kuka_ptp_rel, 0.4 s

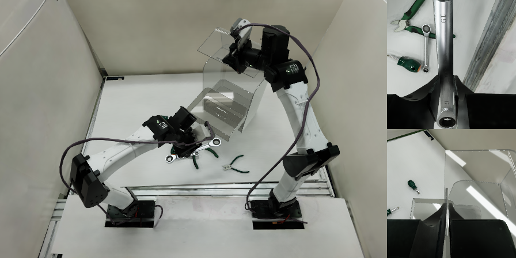R joints 18 99 124 -42 -30 -19, 415 -84 447, 63 73 -25, 77 -61 18, 3. L joints -49 82 75 -57 11 19, 187 57 180, 14 -44 -89, -94 -33 1, 17. Camera -184 13 956, 53 2 -85, 0 -100 -3

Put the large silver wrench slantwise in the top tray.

R: GRIP(0.0)
L: PTP_REL {A1 0.32, A2 -0.11, A3 -0.17, A4 0.23, A5 0.33, A6 0.26}
L: GRIP(0.0)
